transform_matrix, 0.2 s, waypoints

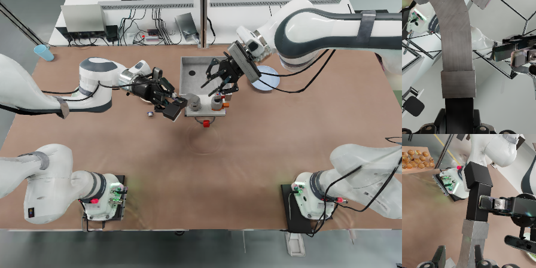R 308 0 429, -32 75 -58, 56 64 52, 32. L 255 104 416, -49 -87 0, 52 -29 80, 28. Camera -54 20 937, 35 1 -94, -1 -100 -1
right matrix: -0.761 0.563 -0.324 0.308 0.156 0.643 0.750 0.000 0.630 0.520 -0.577 0.429; gripper: 0.032
left matrix: 0.701 0.523 -0.485 0.255 -0.391 -0.287 -0.874 0.104 -0.597 0.803 0.003 0.416; gripper: 0.028

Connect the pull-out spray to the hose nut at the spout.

right matrix: -0.762 0.562 -0.323 0.308 0.158 0.643 0.749 0.000 0.629 0.520 -0.579 0.428
left matrix: 0.652 0.487 -0.582 0.260 -0.446 -0.375 -0.813 0.110 -0.614 0.789 -0.027 0.415; gripper: 0.000
